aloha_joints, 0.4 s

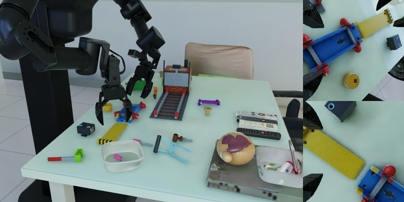R joints -14 -51 69 -124 58 34 77, 215 -170 53, 1 -3 -100, 81 59 -1, 90. L joints -22 58 -67 -109 -8 3 -48, 210 97 65, -20 -56 -81, -89 45 -9, 90. Camera 648 -1114 556, -26 89 -37, 96 28 0
[-0.378, 1.009, -1.177, -1.907, -0.144, 0.054, -0.845, 0.85, -0.240, -0.887, 1.200, -2.162, 1.012, 0.589, 1.344, 0.85]

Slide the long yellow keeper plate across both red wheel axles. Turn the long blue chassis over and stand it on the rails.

[-0.251, 1.070, -1.115, -1.954, 0.039, 0.139, -0.646, 0.86, -0.127, -0.947, 1.091, -2.202, 0.928, 0.814, 1.276, 0.85]
